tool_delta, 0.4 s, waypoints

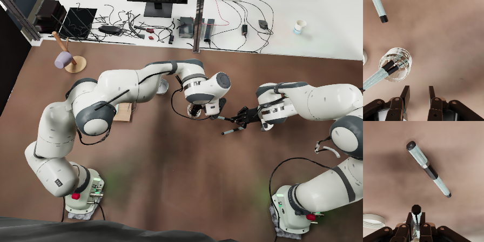R 305 1086 522, -63 76 16, -25 0 -97, 13. L 72 996 535, -26 96 14, -48 0 -88, 32. Camera 1168, 1 90 43, 100 -1 0

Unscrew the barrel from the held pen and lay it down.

R426537532494500493487 L505533500492529457499
